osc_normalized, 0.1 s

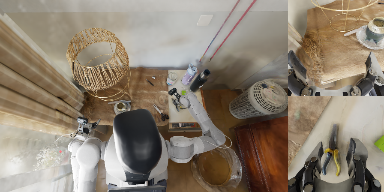R 415 -341 24, 28 20 -94, 57 -82 0, 50. L 252 353 163, 93 -24 -27, -25 -97 -3, 126. Camera 0 -28 1268, 35 -2 -94, -2 -100 1

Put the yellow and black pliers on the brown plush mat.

[0.002, -0.003, -0.016, 0.000, 0.000, 0.000, 0.20, 0.000, 0.000, 0.000, 0.000, 0.000, 0.000, -1.00]
